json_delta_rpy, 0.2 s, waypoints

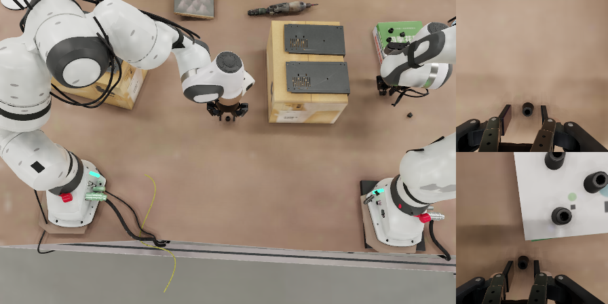R 398 -539 22, 0 -1 -100, 1 -100 1, 32. L 264 41 19, -1 0 -100, 2 -100 0, 45. Camera -278 22 1205, 33 1 -94, 5 -100 1

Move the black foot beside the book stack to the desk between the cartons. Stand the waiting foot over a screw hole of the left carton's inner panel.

{"right": {"position": {"x": 4.2, "y": 2.7, "z": -6.1}, "rotation": {"roll": 0.3, "pitch": 0.3, "yaw": 0.2}, "grip": 0.37}, "left": {"position": {"x": 1.1, "y": -2.5, "z": -3.0}, "rotation": {"roll": 0.1, "pitch": 0.1, "yaw": -0.3}, "grip": 0.50}}
